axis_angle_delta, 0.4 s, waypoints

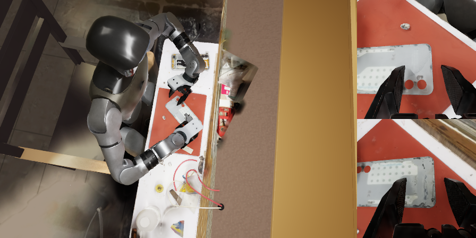R 241 -4 24, 27 65 -71, 83 -53 -17, 46. L 131 80 25, -29 -66 -70, -85 52 -14, 45. Camera 268 -267 1024, -9 26 -96, 94 33 0

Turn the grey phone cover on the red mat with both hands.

right position: -0.1 0.2 -0.9; rotation: 0.04 -0.62 0.78 0.4; gripper: 4.5
left position: -0.1 -0.1 -0.9; rotation: -0.38 0.31 -0.87 1.2; gripper: 4.5
